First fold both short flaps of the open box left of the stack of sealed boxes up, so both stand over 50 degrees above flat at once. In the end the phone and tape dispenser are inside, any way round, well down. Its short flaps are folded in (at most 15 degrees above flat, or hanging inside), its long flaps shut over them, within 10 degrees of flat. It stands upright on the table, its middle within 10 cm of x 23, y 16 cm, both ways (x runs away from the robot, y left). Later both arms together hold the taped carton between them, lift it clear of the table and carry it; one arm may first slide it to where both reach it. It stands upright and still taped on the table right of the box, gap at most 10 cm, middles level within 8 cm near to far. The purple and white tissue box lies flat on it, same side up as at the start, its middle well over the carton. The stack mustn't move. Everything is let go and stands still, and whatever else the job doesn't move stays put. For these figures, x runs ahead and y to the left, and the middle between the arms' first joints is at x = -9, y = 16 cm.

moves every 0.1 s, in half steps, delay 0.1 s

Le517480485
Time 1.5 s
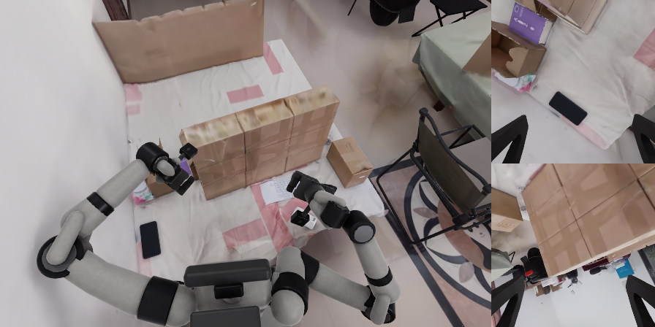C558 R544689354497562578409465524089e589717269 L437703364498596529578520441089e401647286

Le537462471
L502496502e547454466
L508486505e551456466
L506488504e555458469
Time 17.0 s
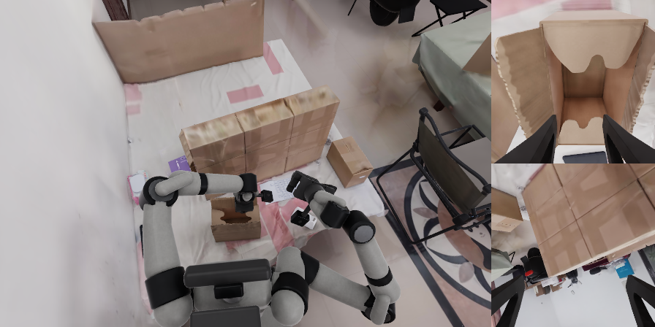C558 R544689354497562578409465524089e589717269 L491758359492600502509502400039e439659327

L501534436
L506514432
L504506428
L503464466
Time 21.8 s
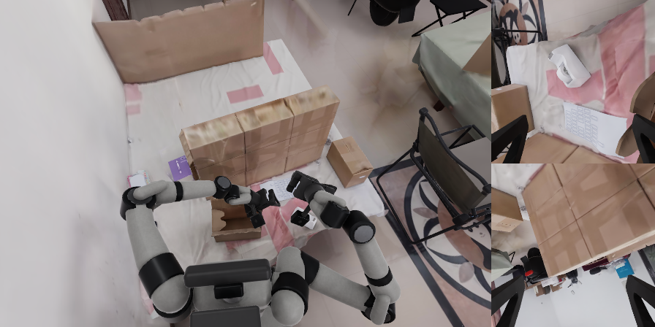C558 R544689354497562578409465524089e589717269 L521754357563577495423562484089e421671327

L486454503
L486448505
L462476497498504526500
L436504495496508552500
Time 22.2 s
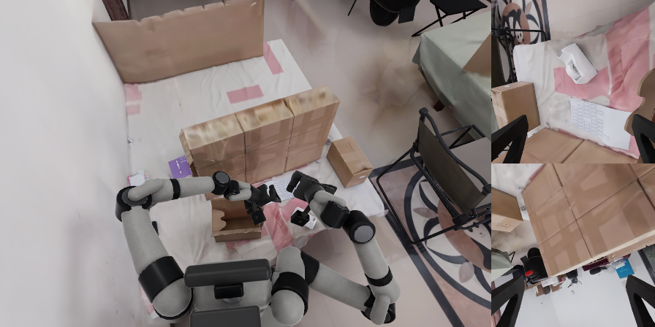C558 R544689354497562578409465524089e589717269 L517746357558582495419556484089e422665324

L426512496495510560500
L424514498495508562500
L426514492495510560500
L426512492495510560500
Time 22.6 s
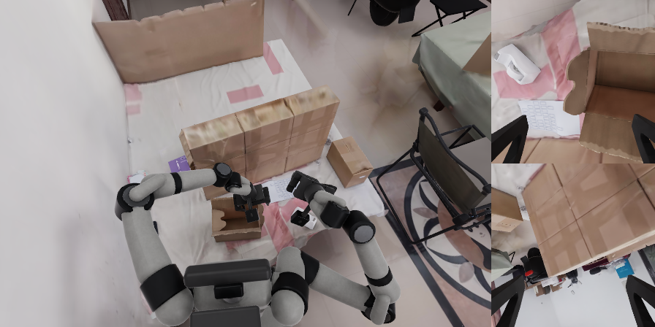C558 R544689354497562578409465524089e589717269 L502748356518598489402516488089e427657322

L424514494493508562500
L426514494493510562500
L428512492493510560500
L429510490493510560500
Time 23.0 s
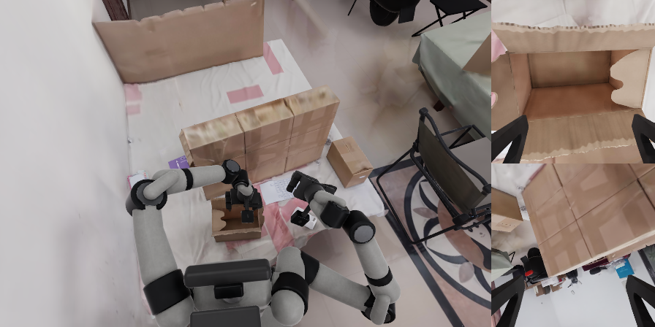C558 R544689354497562578409465524089e589717269 L488751355479597485403478493089e435654323

L428510494495510560500
L428510494495510560500e566504508
L452530494497504536500e547512510
L478546500499502512500
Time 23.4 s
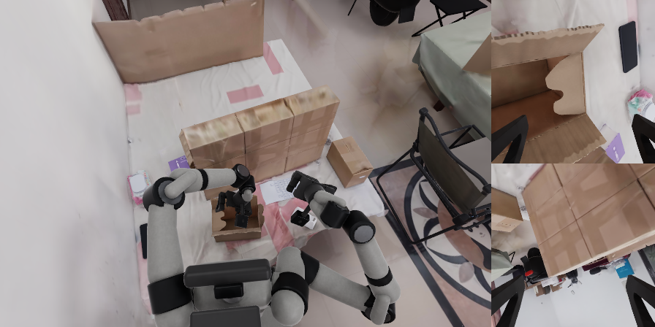C558 R544689354497562578409465524089e589717269 L473755352440578484421439501089e445656325

L488556501
L478562498
L468560495e509522511
L460556495e503518506
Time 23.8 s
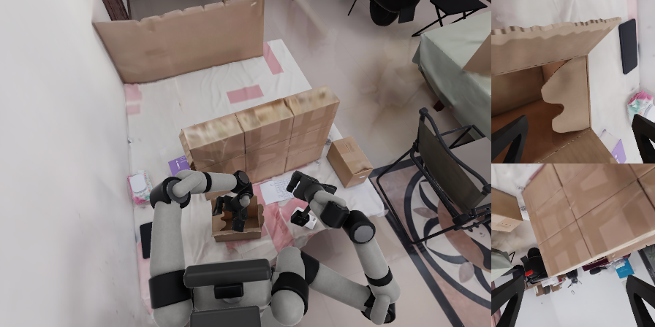C558 R544689354497562578409465524089e589717269 L469766352441579483420440500089e447660328

L452550496
L454550496
L464510497
L482468500
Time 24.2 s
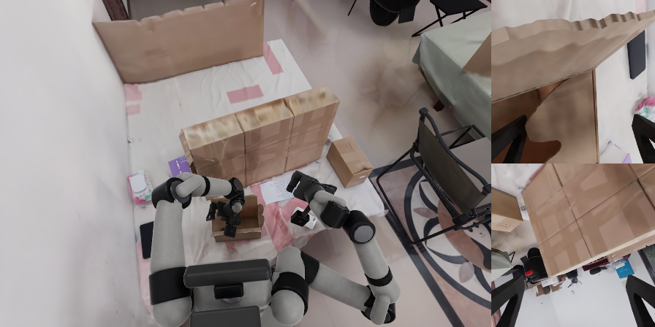C558 R544689354497562578409465524089e589717269 L461774351440578484421439501089e447663328

L494444505e480464480
L492442501e478464478
L476448498
L470448499
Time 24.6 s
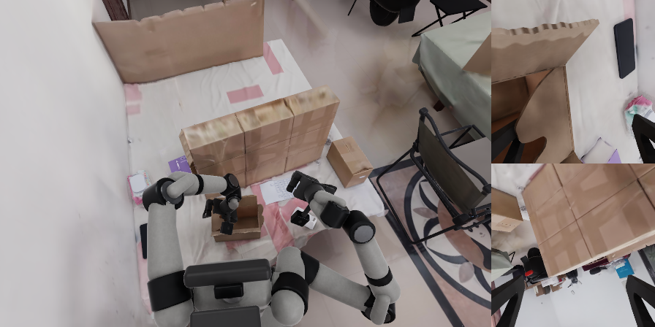C558 R544689354497562578409465524089e589717269 L459764351440579484420440501089e442656324

L464456499
L458464496
L450478496
L440486495
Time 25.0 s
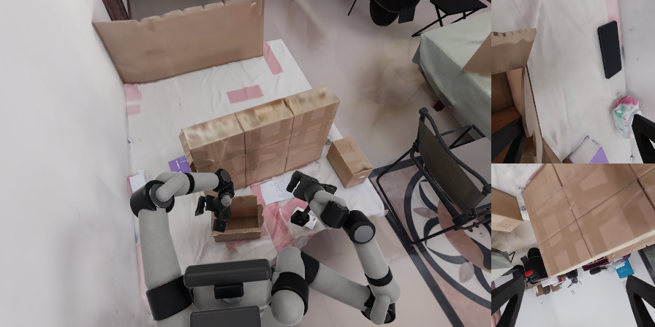C558 R544689354497562578409465524089e589717269 L452756351440579484420440500089e438651319

L464476497
L494458499
L508448503
L510446501
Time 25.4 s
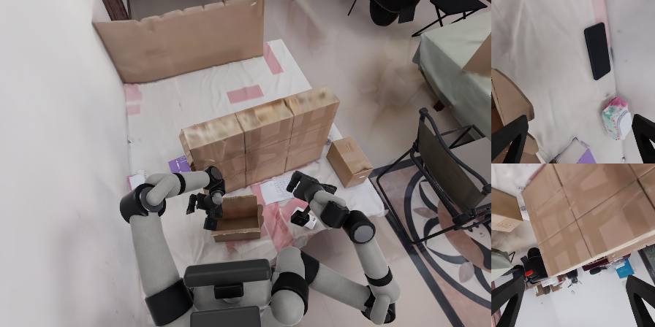C558 R544689354497562578409465524089e589717269 L448750351440579484420439500089e436647315

L502468500
L500488500
hold
hold
